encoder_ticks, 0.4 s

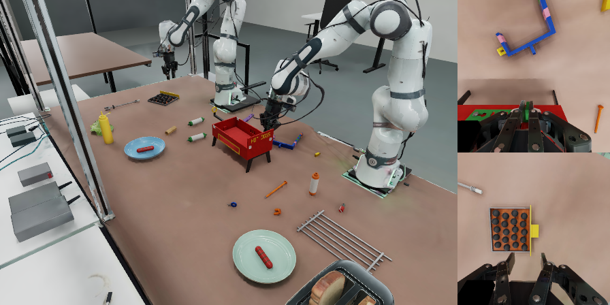R joints -24 -19 -35 -158 -17 141 24, 206 -846 150, 0 0 -100, -93 -37 0, 51. L joints -35 6 -31 -142 34 153 88, 217 71 113, 25 -5 -97, 6 100 -4, 7. Camera 1126 908 806, -53 -65 -55, -78 63 0
1770,1827,1647,252,1855,3658,2323,51,1648,2118,1693,430,2430,3789,3048,7

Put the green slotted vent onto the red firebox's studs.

1770,1827,1647,252,1855,3658,2323,50,1651,2118,1691,430,2426,3789,3052,22
